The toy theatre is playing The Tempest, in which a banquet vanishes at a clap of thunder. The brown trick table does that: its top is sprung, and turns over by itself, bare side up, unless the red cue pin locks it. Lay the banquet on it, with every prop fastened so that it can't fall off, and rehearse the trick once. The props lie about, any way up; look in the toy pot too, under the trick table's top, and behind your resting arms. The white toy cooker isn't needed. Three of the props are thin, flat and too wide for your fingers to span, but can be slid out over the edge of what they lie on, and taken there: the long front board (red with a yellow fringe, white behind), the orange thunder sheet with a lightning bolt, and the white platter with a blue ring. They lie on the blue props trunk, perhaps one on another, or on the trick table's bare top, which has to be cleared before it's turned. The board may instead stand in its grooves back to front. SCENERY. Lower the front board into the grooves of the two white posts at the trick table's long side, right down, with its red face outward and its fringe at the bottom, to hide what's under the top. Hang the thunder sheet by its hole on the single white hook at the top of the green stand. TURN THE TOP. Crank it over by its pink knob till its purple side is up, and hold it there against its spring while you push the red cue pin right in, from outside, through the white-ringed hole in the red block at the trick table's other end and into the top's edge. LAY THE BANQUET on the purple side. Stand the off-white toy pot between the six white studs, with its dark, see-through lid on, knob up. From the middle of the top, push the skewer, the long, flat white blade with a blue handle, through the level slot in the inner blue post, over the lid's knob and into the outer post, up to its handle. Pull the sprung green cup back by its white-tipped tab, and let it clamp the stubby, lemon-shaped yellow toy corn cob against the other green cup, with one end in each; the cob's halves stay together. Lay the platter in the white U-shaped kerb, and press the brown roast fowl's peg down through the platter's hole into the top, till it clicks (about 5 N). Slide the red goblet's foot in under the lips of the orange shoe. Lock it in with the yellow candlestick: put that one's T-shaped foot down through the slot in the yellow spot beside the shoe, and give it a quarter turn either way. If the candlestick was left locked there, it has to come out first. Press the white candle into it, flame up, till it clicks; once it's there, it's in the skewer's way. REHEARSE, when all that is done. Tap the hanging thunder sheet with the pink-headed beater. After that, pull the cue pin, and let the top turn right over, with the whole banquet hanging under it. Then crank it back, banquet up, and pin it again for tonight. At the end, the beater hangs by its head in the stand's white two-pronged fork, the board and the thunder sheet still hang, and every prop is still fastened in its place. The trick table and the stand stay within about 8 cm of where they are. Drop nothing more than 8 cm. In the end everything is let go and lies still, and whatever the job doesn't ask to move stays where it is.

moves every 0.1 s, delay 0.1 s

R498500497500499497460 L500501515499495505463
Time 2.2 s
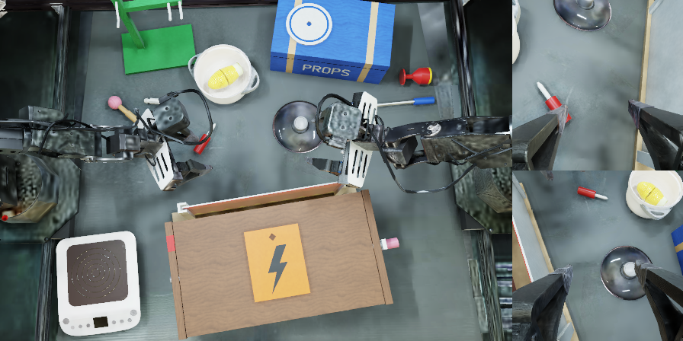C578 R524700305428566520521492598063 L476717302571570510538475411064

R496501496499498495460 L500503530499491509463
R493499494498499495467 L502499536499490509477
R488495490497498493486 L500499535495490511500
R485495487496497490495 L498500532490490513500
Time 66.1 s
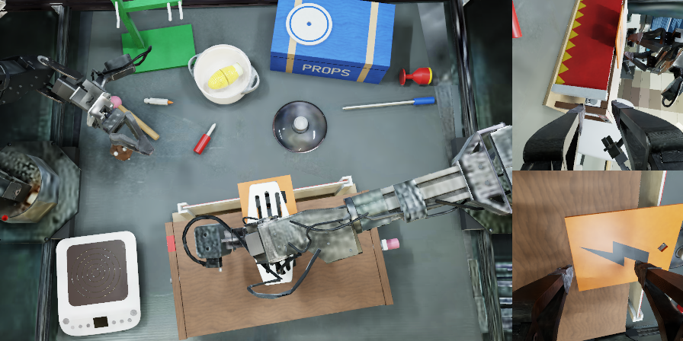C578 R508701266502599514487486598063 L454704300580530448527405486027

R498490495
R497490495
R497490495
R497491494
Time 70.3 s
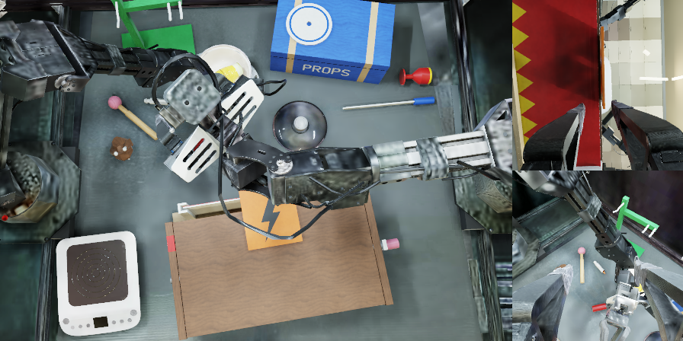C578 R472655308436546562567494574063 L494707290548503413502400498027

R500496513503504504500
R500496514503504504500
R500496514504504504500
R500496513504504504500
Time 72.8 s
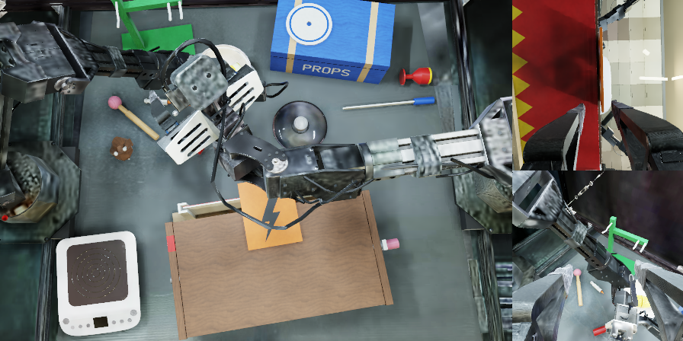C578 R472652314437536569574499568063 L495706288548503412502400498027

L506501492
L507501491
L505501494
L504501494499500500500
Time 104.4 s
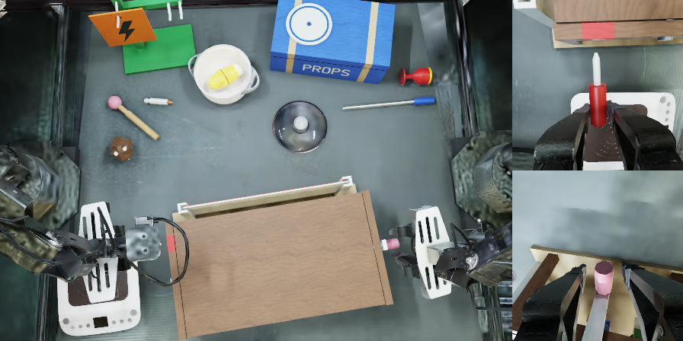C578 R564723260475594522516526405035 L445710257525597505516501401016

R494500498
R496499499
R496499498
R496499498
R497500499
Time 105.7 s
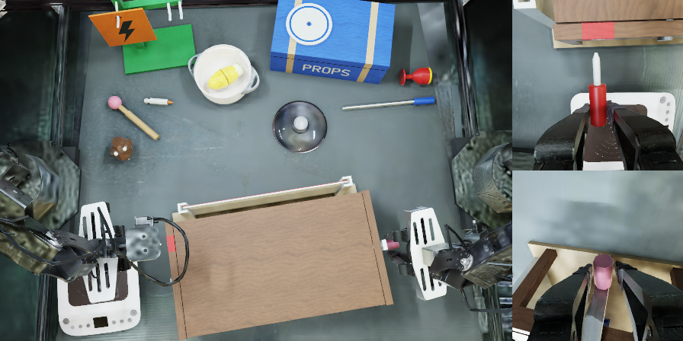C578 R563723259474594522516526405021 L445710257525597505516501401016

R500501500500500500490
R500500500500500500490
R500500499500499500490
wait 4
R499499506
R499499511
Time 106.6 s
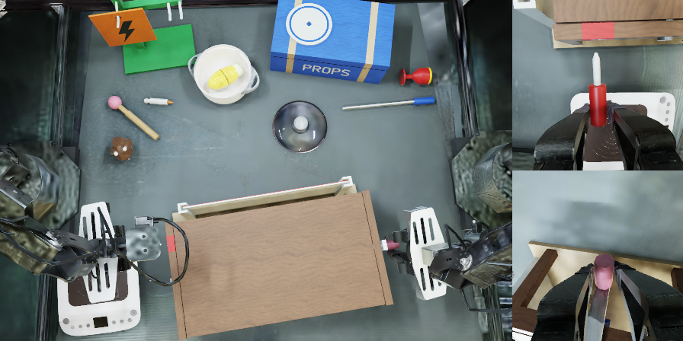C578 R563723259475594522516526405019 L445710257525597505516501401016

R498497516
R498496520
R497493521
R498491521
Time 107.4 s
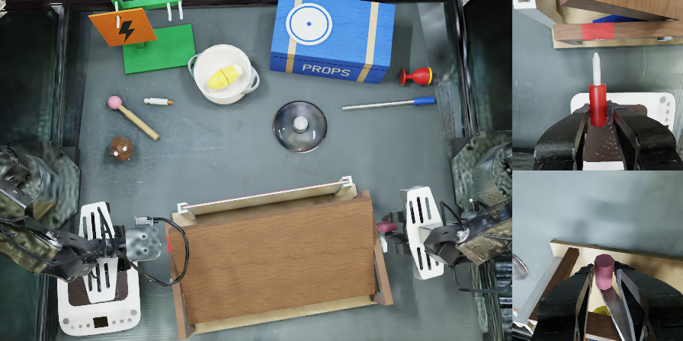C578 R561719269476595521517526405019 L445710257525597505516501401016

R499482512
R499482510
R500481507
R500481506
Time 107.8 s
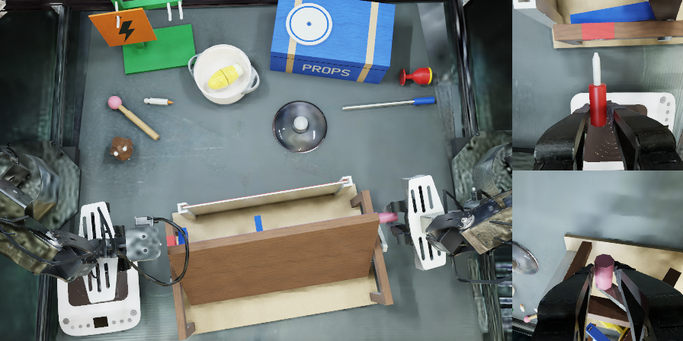C578 R561714272475594522517526405019 L445710257525597505516501401016

R500480503
R500480501
R501482500
R501483498
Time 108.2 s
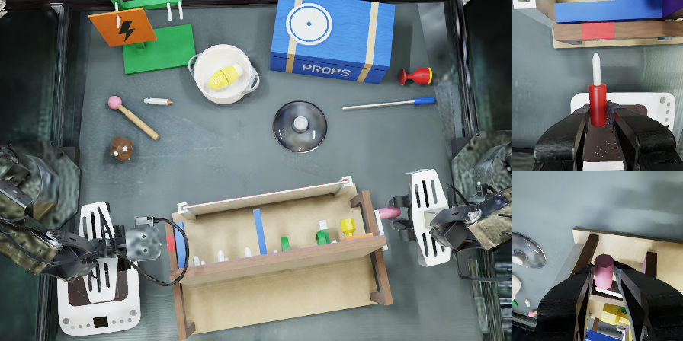C578 R560710273475594522517527405019 L445710257525597505516501401016

R501484497
R501484496
R501484494
R501484493
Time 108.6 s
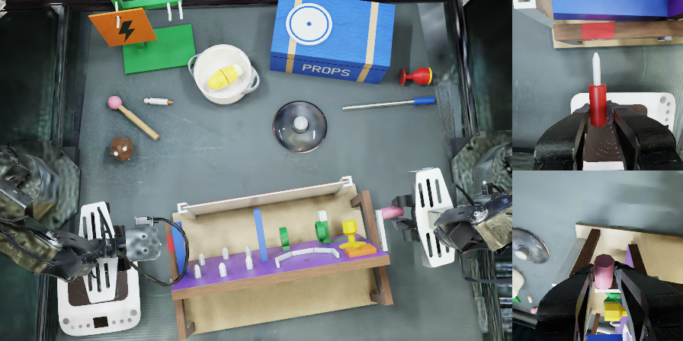C578 R561705272476594523516527405019 L445710257525597505516501401016

R502485492
R501485491
R502486489
R502486488
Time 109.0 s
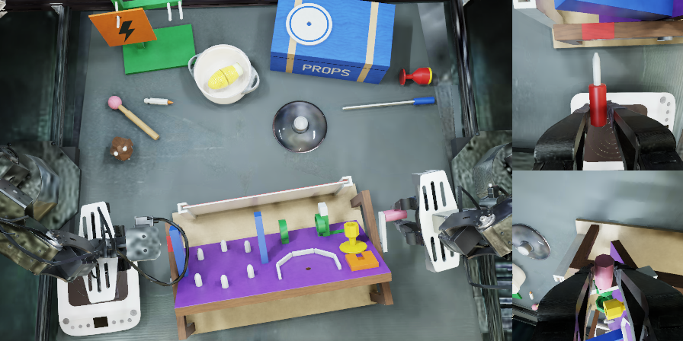C578 R561702271476594523516528405019 L445710257525597505516501401016

R502487487
R502488485
R502489484
R502490483
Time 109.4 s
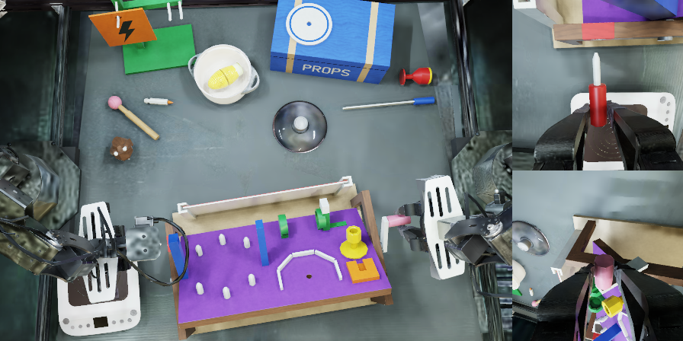C578 R561698268475594523516528405019 L445710257525597505516501401016

R502492483
R503494483
R502496487
R502496487
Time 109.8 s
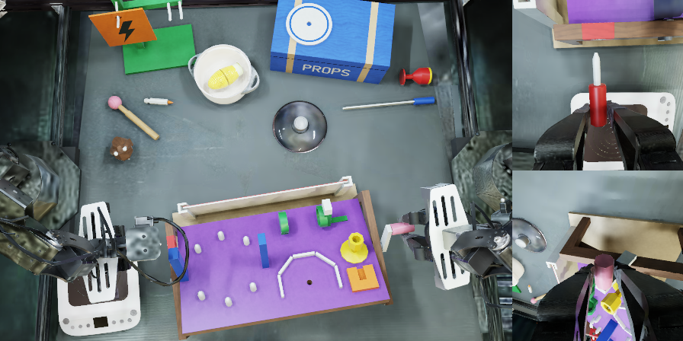C578 R562696265475594524516528405019 L445710257525597505516501401016

R502497486
R502497485
R502499486
R502499485
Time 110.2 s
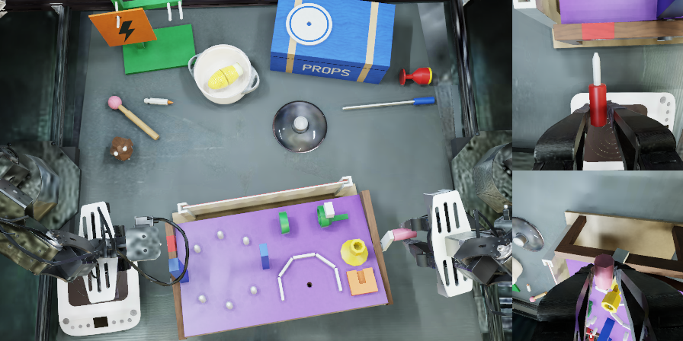C578 R562696262475594524516528405019 L445710257525597505516501401016

R502500486
R502500489
R501500491
R501501493
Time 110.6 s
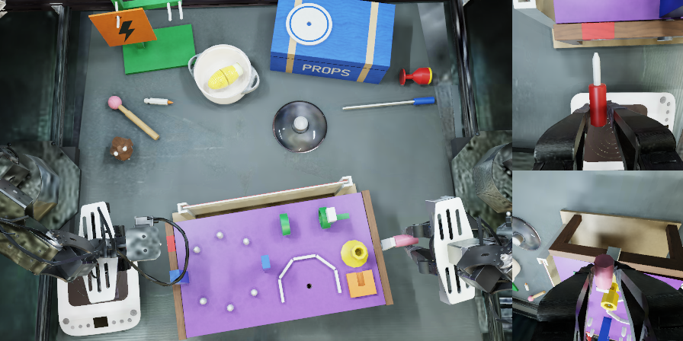C578 R562695260475594523516528405019 L445710257525597505516501401016

R501500494
R501500494
R501500494
R501501494
R501501495
R501500495
R501501495
R501501495 L503501499
R501501495 L505501499500500502490
R501500494 L506501498
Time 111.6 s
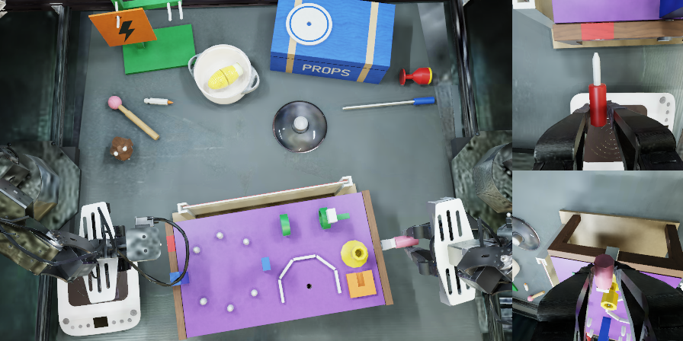C578 R563695259475594523516528405019 L445710257524597505515501401016

R501501495 L506499499
R501500495 L504499500
R501501495 L503499500
R501501495 L503499500
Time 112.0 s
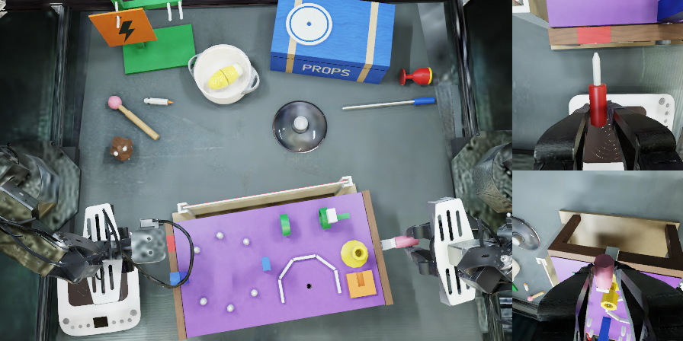C578 R563695259475594523516528405019 L446710256523597505515502401016

R501501495 L503498500
R501500495
R501501495
R501500494
R501501495
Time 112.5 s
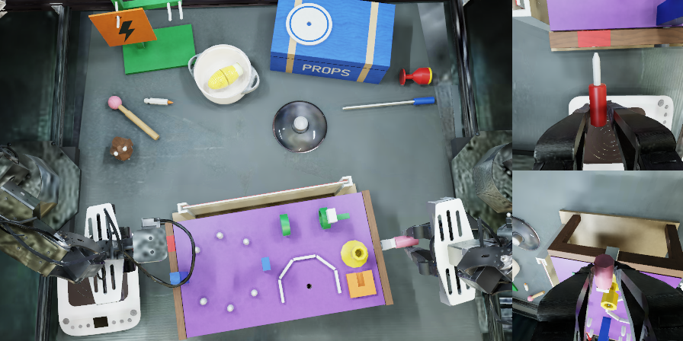C578 R563695259475594523516528405019 L447710256523597505515501401016

R501501495
R501501495
R501500495 L500501500501500498490
R501501495 L501503501502500495490
R501501495 L500503500501500496490
R501501495 L497502500
R501501495 L497502501
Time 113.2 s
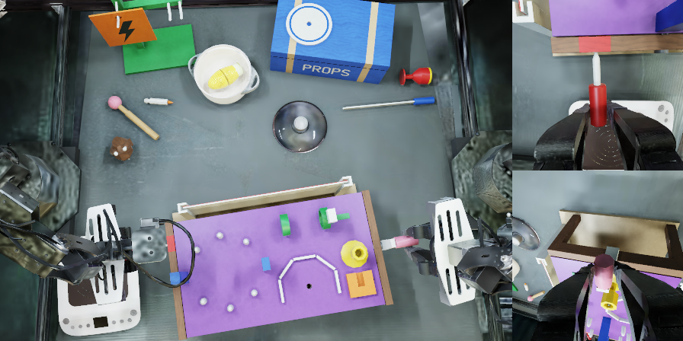C578 R563695259475594523516528405019 L448710256527596506516502401016

R501500494 L497501501
R501501495 L497501501
R501501495 L497501500
R501500494 L498501500
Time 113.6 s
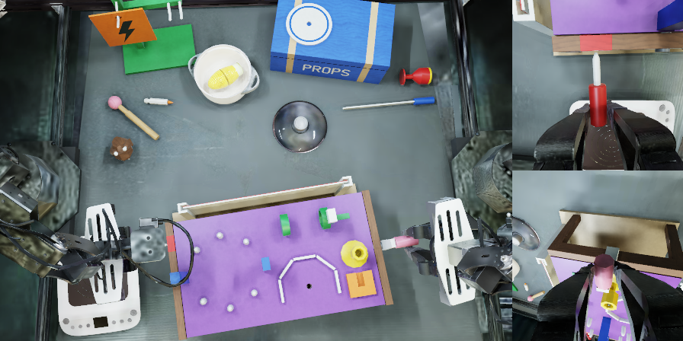C578 R563695259475594523516528405019 L447710257527596506516502401016

R501500495
R501501495
R501501495
R501501495 L503500500
R501501495 L506500500500501499490
R501501495 L506501501
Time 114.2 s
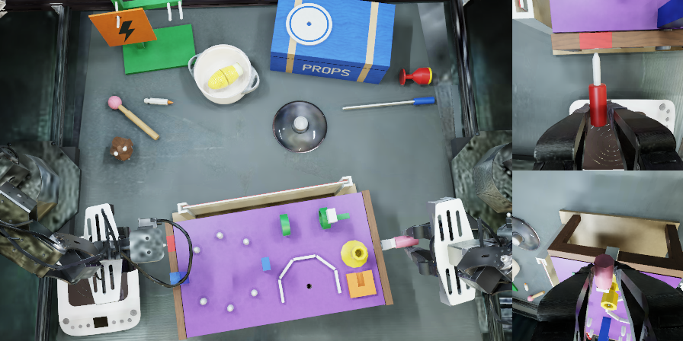C578 R563695259475594523516528405019 L447710256527596506516502401016

R501501495 L508500501
R501501495 L510500503
R501500494 L509500502
R501500494 L511498501
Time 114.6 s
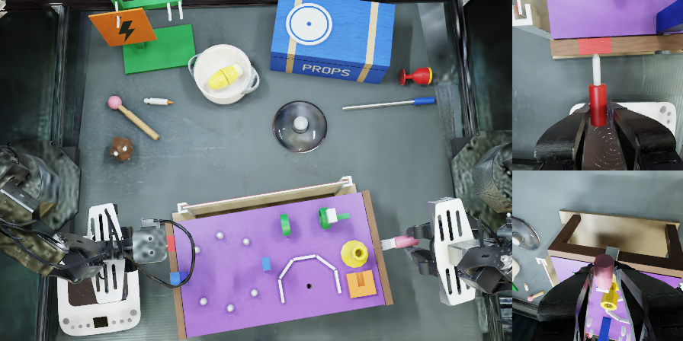C578 R563695259475594523516528405019 L448711257528596506515502401016

R501501495 L512499501
R501501495 L500500500
R501500494 L500500500
R501501495
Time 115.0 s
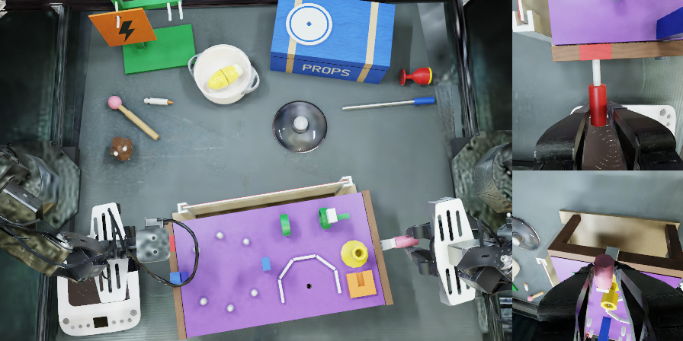C578 R563695259475594523516528405019 L449711257528596506515502401016

R501501495
R501501495
R501500494
R501501495 L503500501
R501501495 L506500501
R501501495 L507500501
R501501495 L510500501
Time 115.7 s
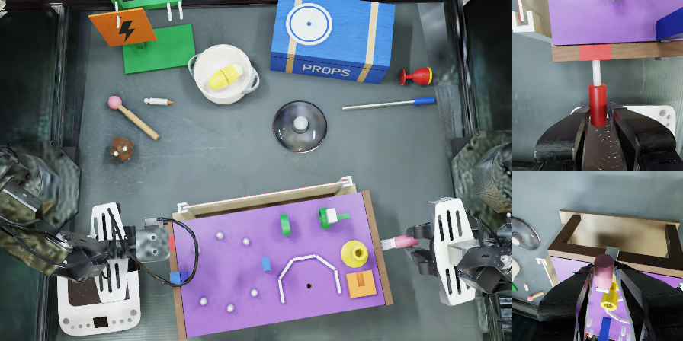C578 R563695259475594523516528405019 L450711257528596506515502401016

R501501494 L512500502
R501501495 L500500500
R501501495 L500500500
R501500494
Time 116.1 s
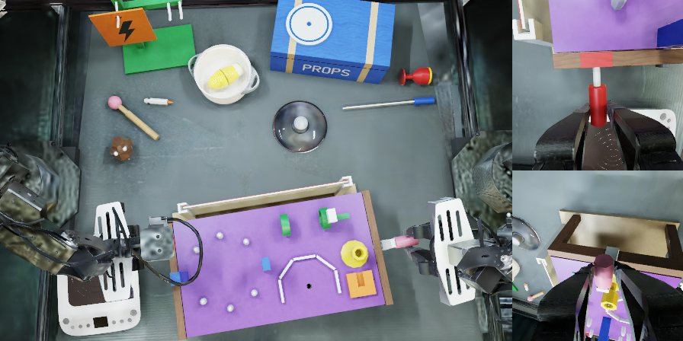C578 R563695259475594523516528405019 L451711257528596506515502401016

R501500494
R501501495
R501501495 L497500500
R501501495 L493500499
R501501495 L491500500
R501501495 L490500499
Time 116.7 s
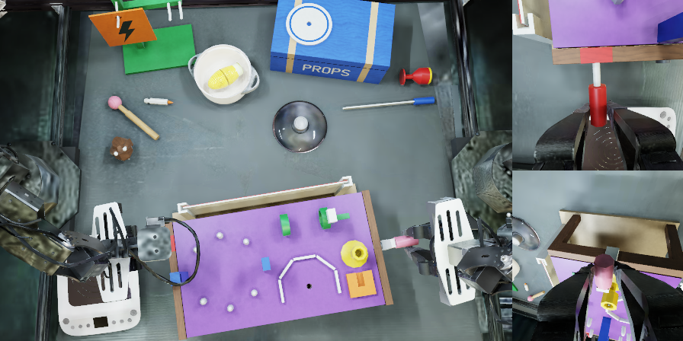C578 R563695259475594523516528405019 L450711257528596506515502401016

R501501495 L491499499
R501501495 L490500499
R501501495 L492500499
R501501495 L495500499
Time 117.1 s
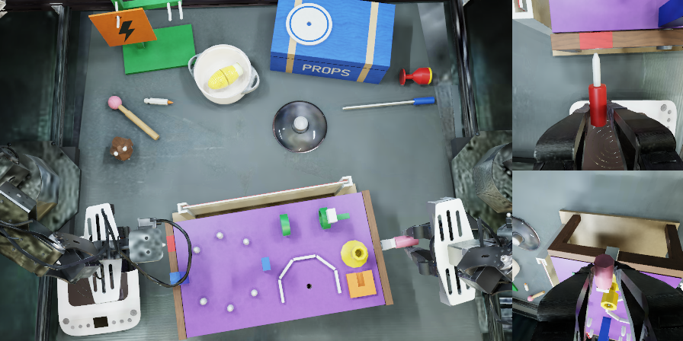C578 R563695259475594523516528405019 L446711256528596506515502401016

R501501495 L497500500
R501501495 L498500500
R501501495
R501501495
R501501495
R501501495
R501501495
R501501495
R501500495 L501500500499501505490
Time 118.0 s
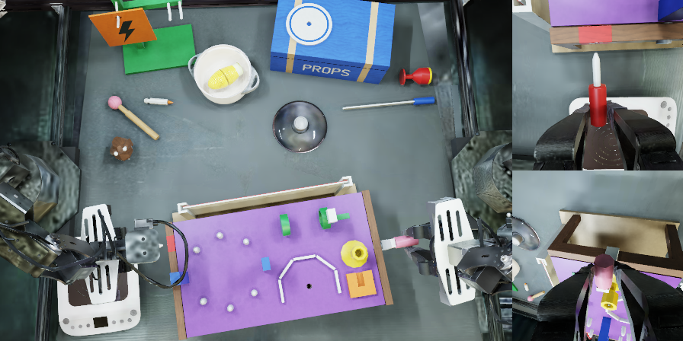C578 R563695259475594523516528405019 L446711256528596506515502401016

R501501495 L504497501497501508490
R501500495 L506497501498499506490
R501500494 L506497500498498502490
R501501495 L504498498
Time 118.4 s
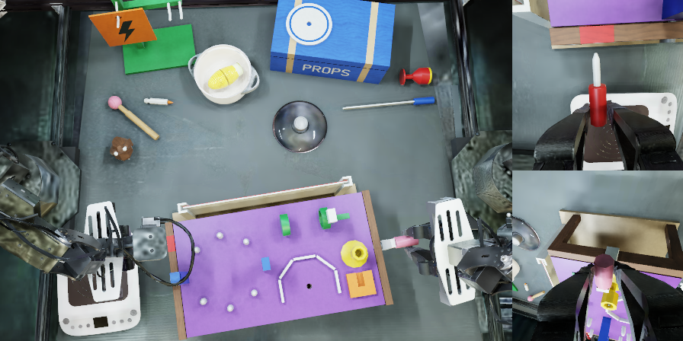C578 R563695259475594523516528405019 L446711257522598504514501401016

R501501495 L504499499
R501501495 L505498499
R501501495 L504498499
R501501495 L503499499
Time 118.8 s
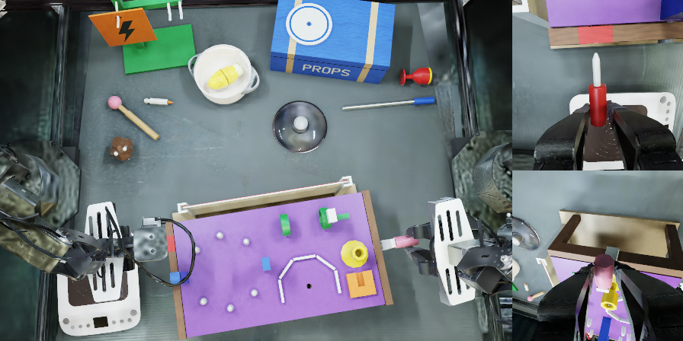C578 R563695259475594523516528405019 L446711256521598504514501401016

R501500494 L503499500
R501500495 L502499500
R501501495
R501501495
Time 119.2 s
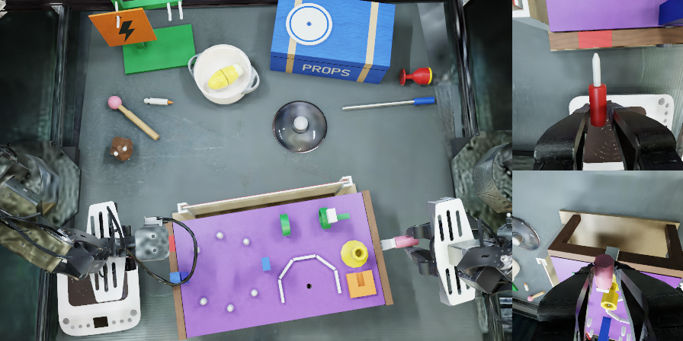C578 R563695259475594523516528405019 L447710256522598503514500401016

R501501495
R501501495 L503500500
R501500494 L506500500501500499490
R501501495 L505500500
R501501495 L506500501
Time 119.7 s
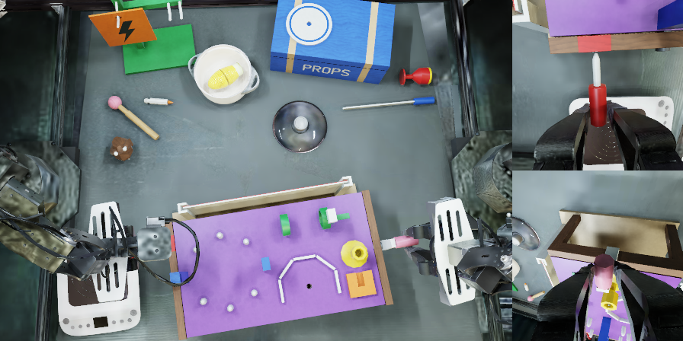C578 R563695259475594523516528405019 L448710256522597504514501401016

R501500495 L507500501
R501500495 L507500501
R501501495 L506500502
R501501495 L507501501
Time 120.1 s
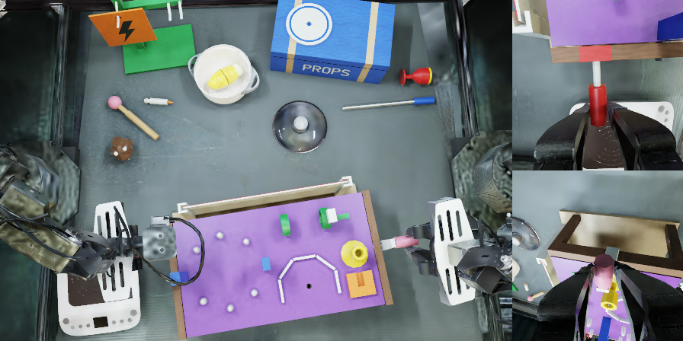C578 R563695259475594523516528405019 L450710257522597504515501401016

R501501495 L506501501
R501501495 L506500500
R501501495 L507500501
R501501495 L506500500
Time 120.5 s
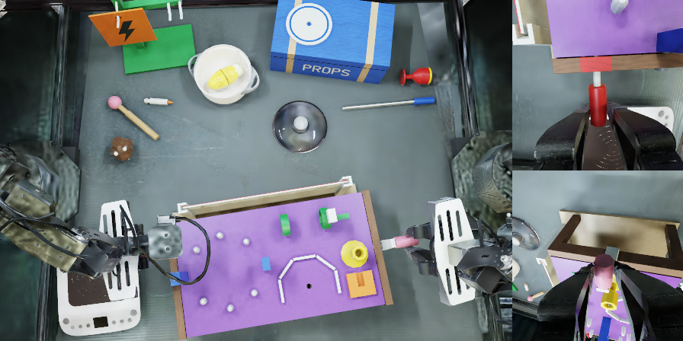C578 R563695259475594523516528405019 L452710257523597504514501401016

R501501495 L506500501
R501501495 L507501501
R501500495 L506500500
R501500494 L506501501
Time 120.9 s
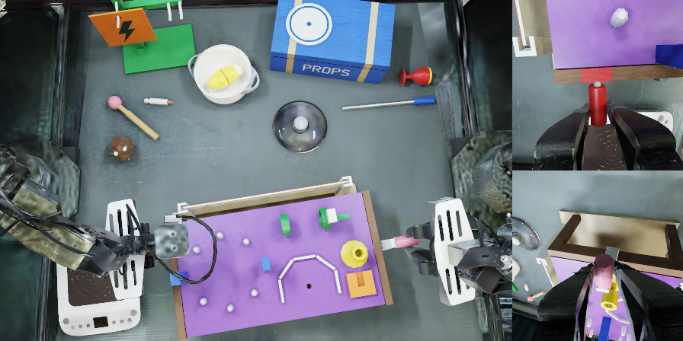C578 R563695259475594523516528405019 L454710258523597504514501401016

R501501495 L506501501
R501501495 L505501501
R501501495 L500500500
R501501495
